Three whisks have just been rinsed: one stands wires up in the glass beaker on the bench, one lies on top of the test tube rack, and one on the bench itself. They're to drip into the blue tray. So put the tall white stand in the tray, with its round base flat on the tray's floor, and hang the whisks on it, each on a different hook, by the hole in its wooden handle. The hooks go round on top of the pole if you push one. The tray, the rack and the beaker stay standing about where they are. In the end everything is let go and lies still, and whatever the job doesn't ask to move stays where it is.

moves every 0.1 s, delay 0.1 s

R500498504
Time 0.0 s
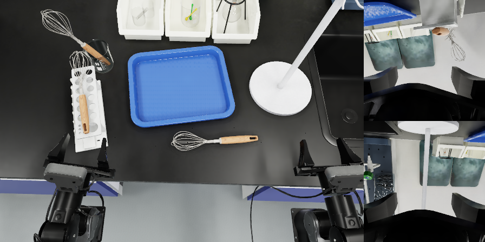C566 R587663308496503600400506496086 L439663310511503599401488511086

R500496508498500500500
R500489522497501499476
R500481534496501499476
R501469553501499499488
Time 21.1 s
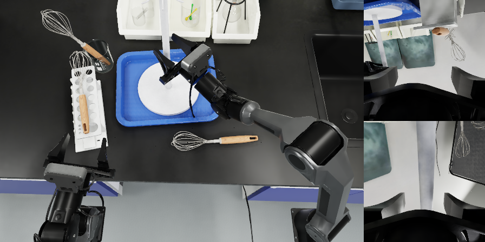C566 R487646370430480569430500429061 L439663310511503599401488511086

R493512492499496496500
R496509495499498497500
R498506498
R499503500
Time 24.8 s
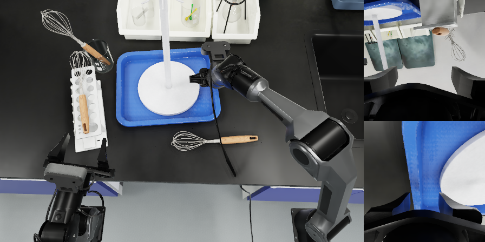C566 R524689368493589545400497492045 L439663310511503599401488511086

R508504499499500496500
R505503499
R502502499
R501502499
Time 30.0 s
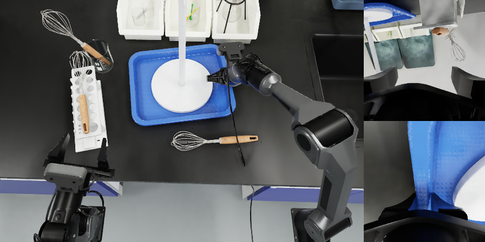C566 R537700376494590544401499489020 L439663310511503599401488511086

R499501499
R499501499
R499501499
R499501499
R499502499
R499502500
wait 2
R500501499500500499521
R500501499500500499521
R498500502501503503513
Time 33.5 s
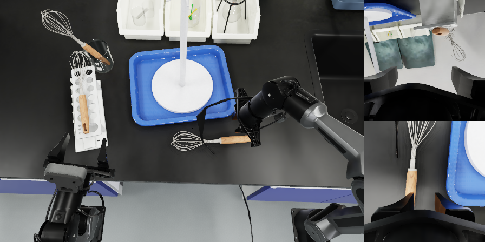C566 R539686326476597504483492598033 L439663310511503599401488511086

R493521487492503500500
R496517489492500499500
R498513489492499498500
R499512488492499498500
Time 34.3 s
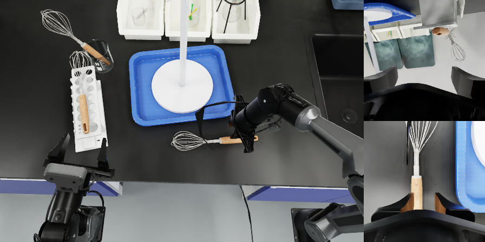C566 R537691324474597501490496599033 L439663310511503599401488511086

R501503494497499499500
R501501496
R501500498
hold
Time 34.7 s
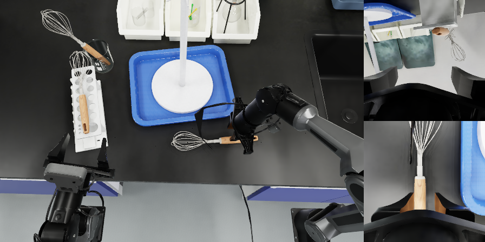C566 R537692323475597498489499599033 L439663310511503599401488511086

hold
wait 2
R499505500
R498511499
R496520498
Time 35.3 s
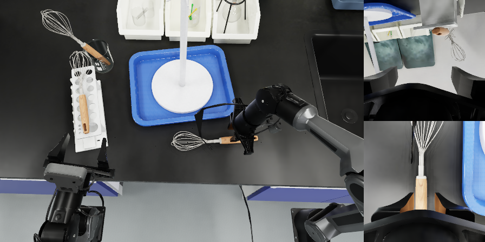C566 R537693322475597497489501599033 L439663310511503599401488511086

R494527499
R493526501
R493522503
R494515503
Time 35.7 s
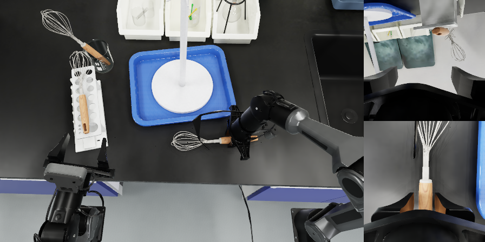C566 R536701320476597495488502599033 L439663310511503599401488511086

R496510503
R498507502
R500506501
R500504501
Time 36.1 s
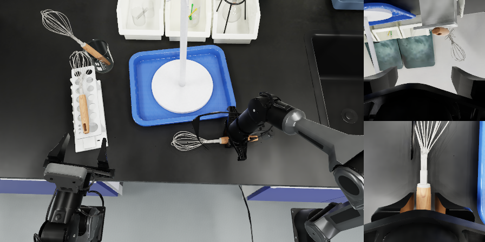C566 R535702321475597497488501599032 L439663310511503599401488511086

R500501501
R500501501501500500468
R500502501500500500468
R500502501501500500480
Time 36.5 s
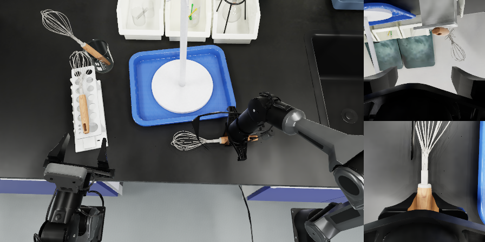C566 R535703321475597496488501599021 L439663310511503599401488511086

R500502502501500500480
R500502502501500500480
R500502501
R500502501
R500502501
R500502501
R500502501
R500502501
R500502501
R500502501
R500495501
R500488501
R500469502503498500490
R500450505506495500490
R500437513516485499490
R501434519524476498490
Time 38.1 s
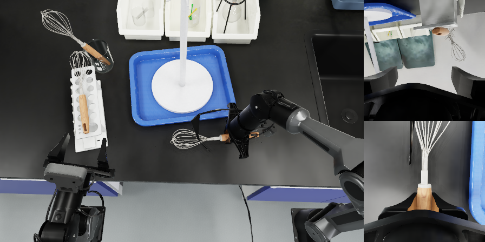C566 R534694321475597499484497599021 L439663310511503599401488511086

R501439523530470497490
R501442526533468497490
R499444527534468497490
R497443529536468497490
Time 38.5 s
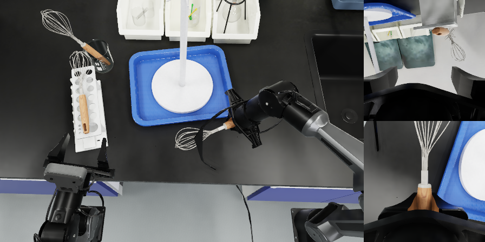C566 R535678326475596516454474585021 L439663310511503599401488511086

R495441531537468497490
R493438532539468497490
R492436531540468496490
R492434531541469495490
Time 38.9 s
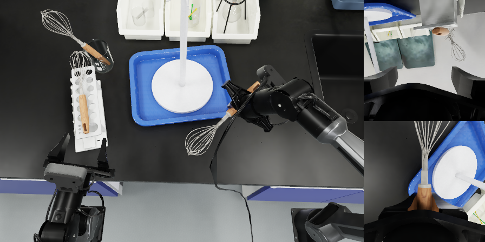C566 R534664332470589535427455551021 L439663310511503599401488511086

R492433530542470494490
R491431530543471494490
R490429529544473494490
R488426527544474494490
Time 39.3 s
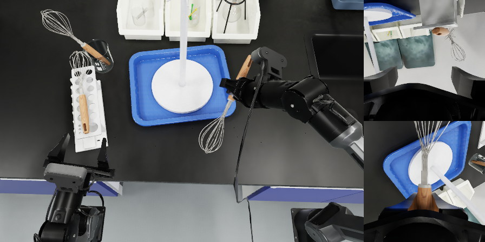C566 R531651338461577551412453504021 L439663310511503599401488511086

R487424525545475493490
R486423523546476493490
R484424523545478493490
R482424523544481494490
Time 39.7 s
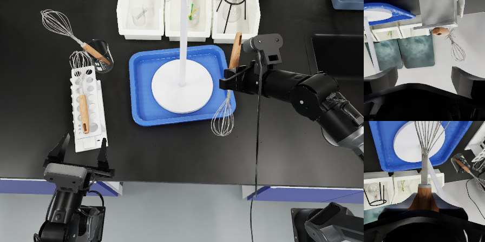C566 R527638343452562562413472460021 L439663310511503599401488511086

R480433525536487498490
R478445527527493501490
R481457524518498504490
R484462519514501506490
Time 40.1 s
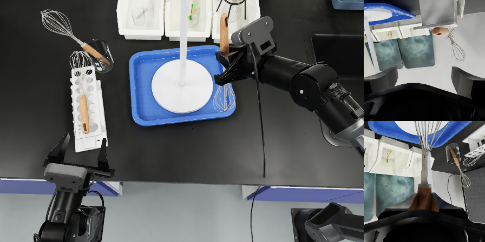C566 R521629349445550567421493440021 L439663310511503599401488511086

R492463514513502507490
R497462511513502508490
R499461509512502508490
R499460508512502508490
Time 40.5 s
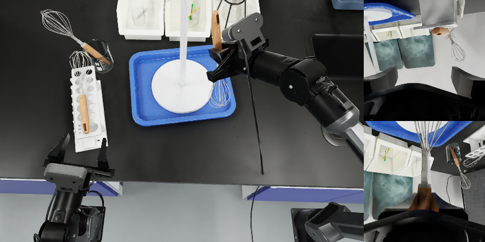C566 R518629351445551567421495439021 L439663310511503599401488511086

R499460508512502509490
R500462507512502508490
R500467506511502507490
R501474504508502506490
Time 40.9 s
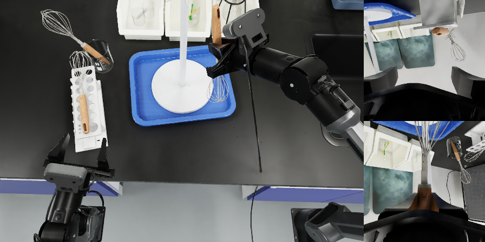C566 R517625352444546569421495439021 L439663310511503599401488511086

R501482502505501504490
R501489501503501502490
R501495500
hold
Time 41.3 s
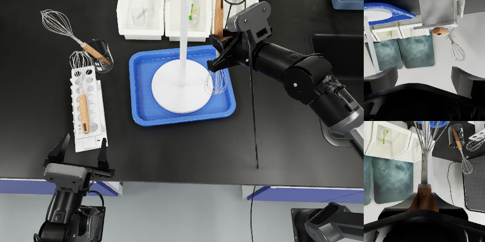C566 R517620353443540572420496440021 L439663310511503599401488511086

hold
hold
hold
R498501500
R496500500
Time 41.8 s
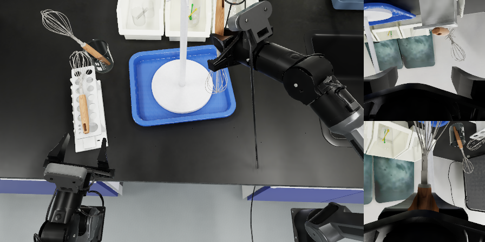C566 R518619353443539572420496440021 L439663310511503599401488511086

R494500501
R492500502
R492503504
R493506506
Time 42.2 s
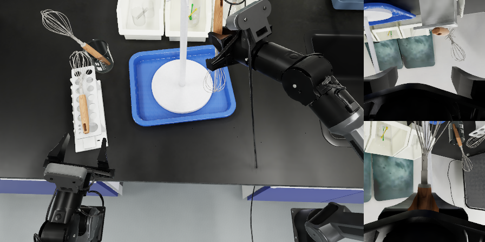C566 R516618353443538573420496440021 L439663310511503599401488511086

R494507506
R494506506
R495505504
R497504503
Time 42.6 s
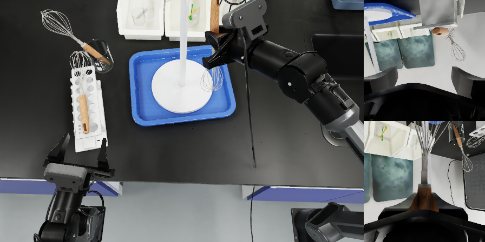C566 R515618354443539573420496440021 L439663310511503599401488511086

R498504502
R498504502
R498505502
R498505502
R499504502
R499502501
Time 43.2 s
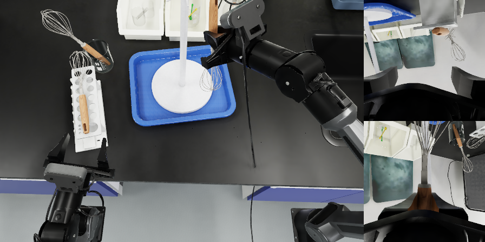C566 R514619355443539573420496440021 L439663310511503599401488511086

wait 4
R499501500
R498501501
R497501502
R497501503
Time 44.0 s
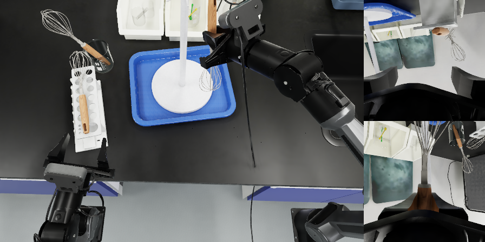C566 R514620355443539572420496440021 L439663310511503599401488511086

R497500503
R497500503
R496500502
R496500502
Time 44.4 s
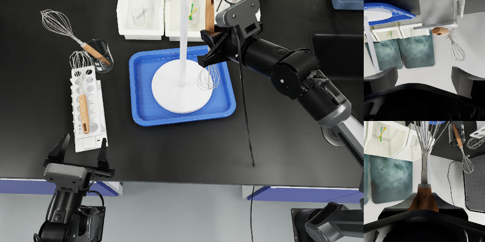C566 R513620356443540572420496440021 L439663310511503599401488511086

R496502503
R495503504
R494504505
R493505506
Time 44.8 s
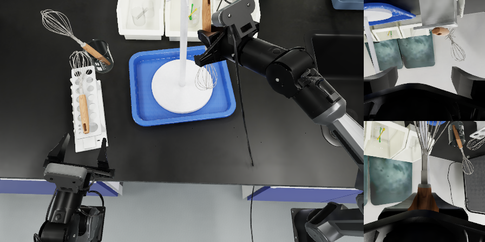C566 R511621357444540572420496440021 L439663310511503599401488511086

R494504506
R495504505
R497502502
R498502501
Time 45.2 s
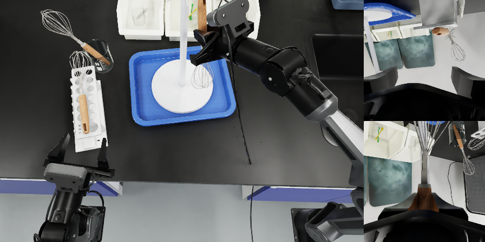C566 R509623359443540572420496440021 L439663310511503599401488511086

R499502500
R500502500
R500502499
R500502500
R500502500
R500502500
R500502500
R500502500
R500502500
R500502500
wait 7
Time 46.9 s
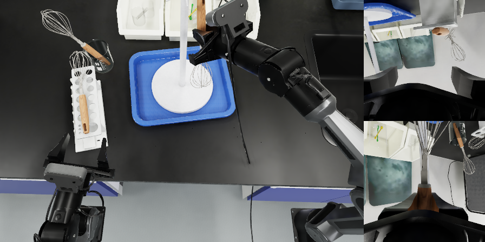C566 R509623359443539573420496440021 L439663310511503599401488511086

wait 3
R500502499499500500520 L499499503497499499500
R500503499499500500520 L497499505493498499500
R504500495500500500515 L494497515483495497460
R508494490 L491493523476493494460
R517484480 L487492534468490491461
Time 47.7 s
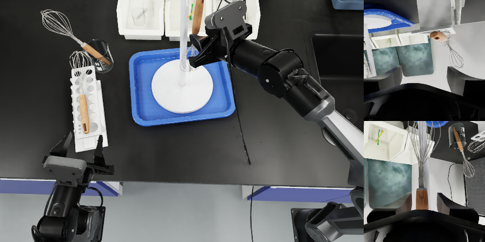C566 R509626359444541572420496440039 L438663312508516598401490509062

R524474471 L485493541463488489480
R534475460503500501500 L483497547460486489493
R541482454504501501500 L482500549459485489500
R540506459506501500500 L483504542457486491500
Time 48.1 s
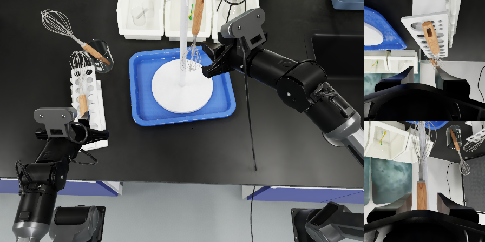C566 R517620348443540572420496440039 L433661327499555583400502497033

R535526467509501500500 L485505533456487492500
R523528482509501500500 L489510518459490494500
R514520491508501501500 L492512505462492496500
R506506498505501502500 L495515495474495498500
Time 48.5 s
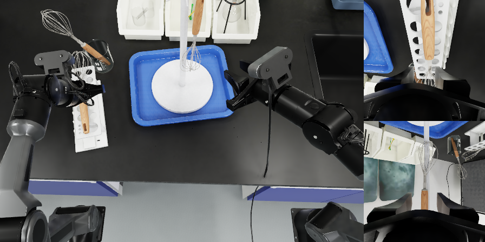C566 R528628336444535575420501440039 L429664342496587549402505483033

R501498501503500502500 L496515491484497499500
R499496503 L498507488492498500500
R498497503 L499498486495498501500
R499497504 L499493486497499501500
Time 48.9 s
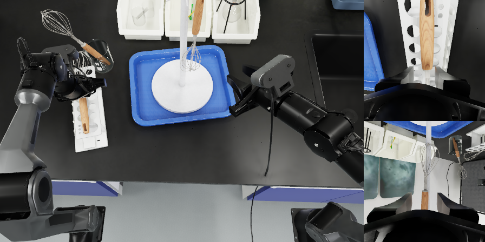C566 R529629335444533576420504440039 L428671344496594534402504479033

R499497504 L499491486
R499498504 L499491486
R499499503 L499492486
R499499503 L500492487
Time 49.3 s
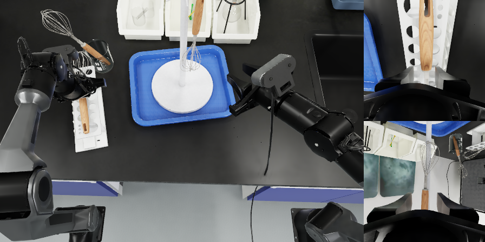C566 R529629335444532576420503440039 L428671343496594533402503479033

R499500502 L500493490
L500496494
L500499497
hold
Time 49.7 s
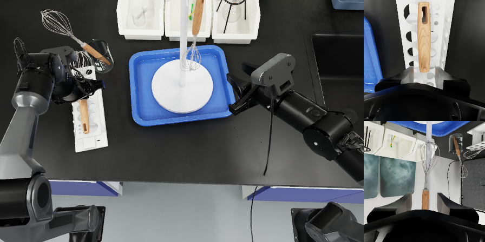C566 R529629336444532576420503440039 L428669340495595531402502478033

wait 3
L500506501
L499511501
L499521503
L498529505500499500500
L498529507
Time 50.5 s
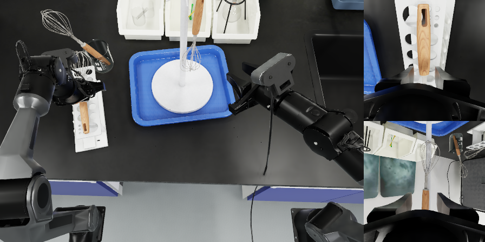C566 R529629336444532576420502440039 L428672340495595531402502478033

L498527507
L499520506
L499515505
L499510503
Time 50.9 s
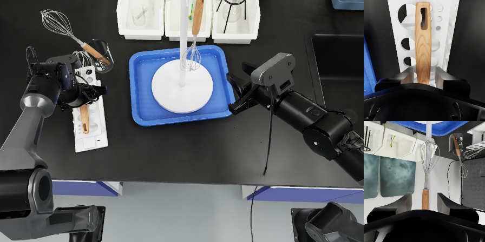C566 R529629336444532576420502440039 L427678342495595531403502477033

L500508502
L500504501
L500501501
L499501501499500500468
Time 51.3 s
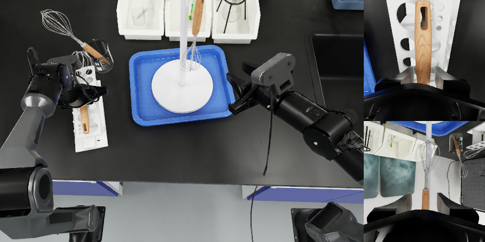C566 R529629336444532576420502440039 L427679342495595531403502477033

L500501501499500500468
L500502501499500500480
L500502502500500500480
L499502502500500499480
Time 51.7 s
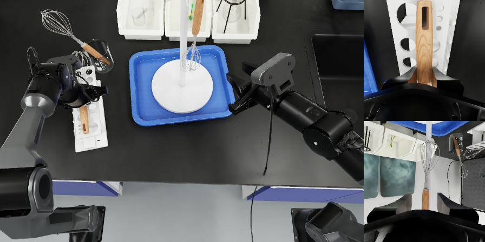C566 R529629336444532576420502440039 L427679342495595531403502477021

L499502502
L500502502
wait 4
L501494500
L501486500
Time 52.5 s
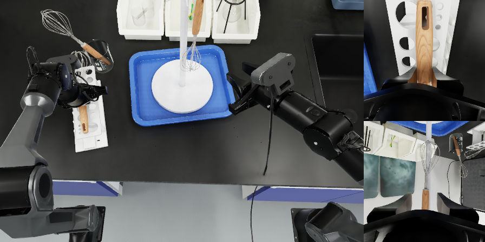C566 R529629336444532576420502440039 L427679342495595531403502477021

L506471498502498497490
L511459496505495494490
L524461494510488485490
L535467494514481476490
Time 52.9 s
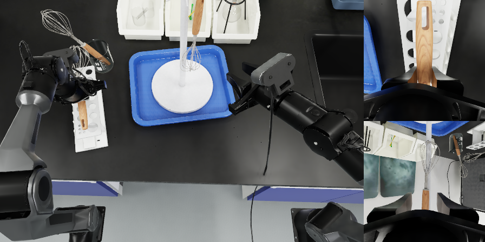C566 R529629336444532576420502440039 L429672342498594533403507475021

L541472496513475469490
L543474498510472466490
L544470501505471463490
L545465502501472461490
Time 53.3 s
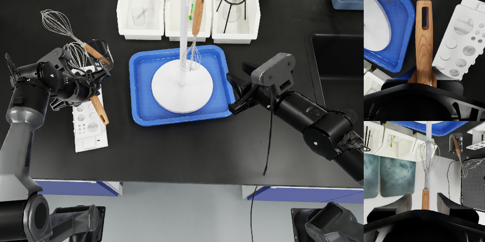C566 R529629336444532576420502440039 L441663341515588545420538453021

L546461502497473460490
L546457501494474459490
L544455501493475458490
L543456501493476458490
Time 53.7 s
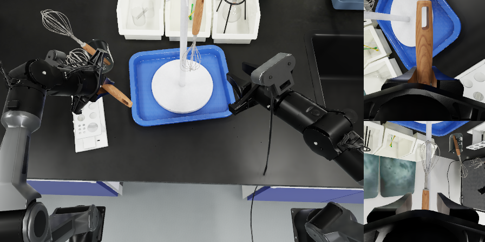C566 R529629336444532576420502440039 L454654342534580549459560431021

L541455501491477457490
L540454502490478456490
L539452503488480456490
L538450503487481455490
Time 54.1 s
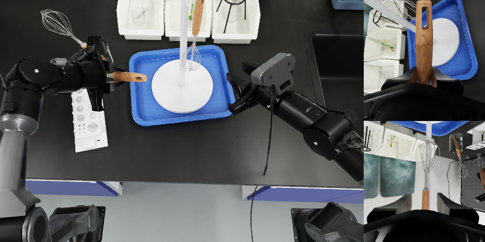C566 R529629336444532576420502440039 L464643343551569552506558418021

L537448504486482455490
L537447504485484454490
L536448506484486455490
L536449507484487456490
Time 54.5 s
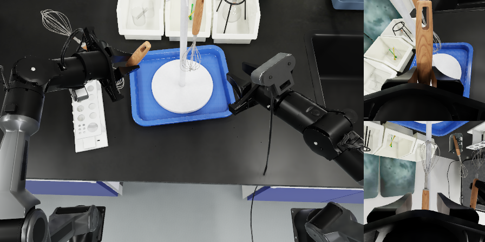C566 R529629336444532576420502440039 L474632345564554554544532416021

L534458512488490465490
L531467517491493473490
L525476516495497482490
L520481513497499487490
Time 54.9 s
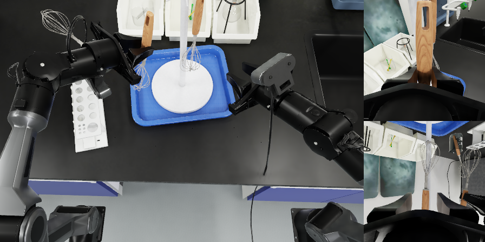C566 R529629336444532576420502440039 L482623350571541557560508420021

L515483505498500490490
L511483500499501491490
L509483497499501491490
L509483496500501492490
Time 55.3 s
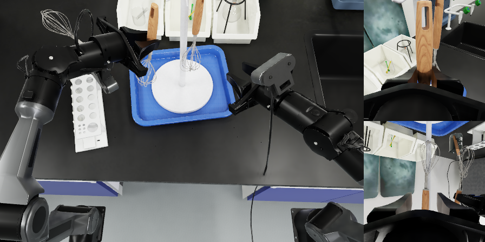C566 R529629336444532576420502440039 L485623353571540558561505421021

L509484496500501492490
L509484496500501492490
L507486497500501493490
L504489497500500495490
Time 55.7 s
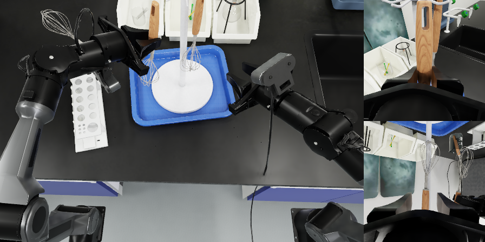C566 R529629336444532576420502440039 L486621353573538557561503421021

L502493498500500497490
L501497498
L501498498
L500498498
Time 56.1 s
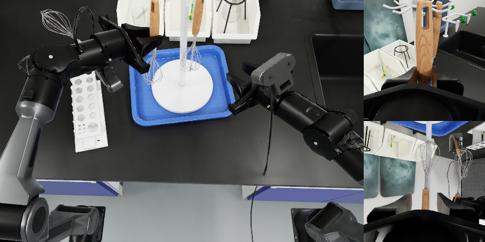C566 R529629336444532576420502440039 L487619353574536557561500421021

hold
hold
hold
hold
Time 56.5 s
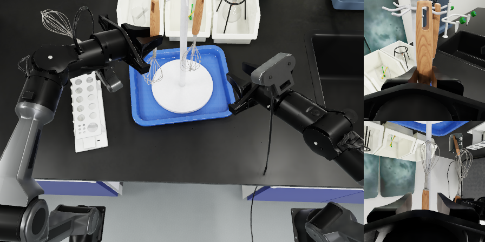C566 R529629336444532576420502440039 L487619352574535557561500421021

hold
L502501501
L504502502
L506502503
L507503504
L506503505
L505503507
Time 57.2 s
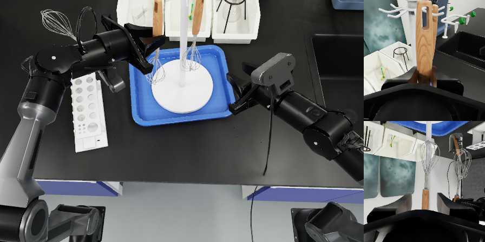C566 R529629336444532576420502440039 L489619352574535557561501421021

L504504508
L503504508
L502504506
L501503505
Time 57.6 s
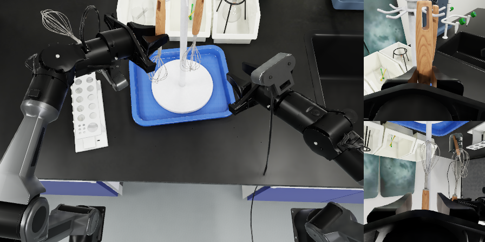C566 R529629336444532576420502440039 L490619353574535557561501421021

L501503504
L501503504
L501503504
L500502503
